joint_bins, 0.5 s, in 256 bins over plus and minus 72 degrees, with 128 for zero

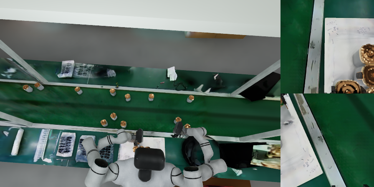R joints 13 86 -103 -88 -114 -76 125, 299 -254 112, 13 32 -94, 93 -37 0, 58. L joints -27 -104 133 105 134 76 -156, 208 48 99, 1 -34 -94, -100 -4 0, 49. Camera 67 44 1385, 41 1 -91, 7 -100 2

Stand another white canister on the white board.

152 123 139 195 141 133 97 227 130 126 127 128 129 130 130 146
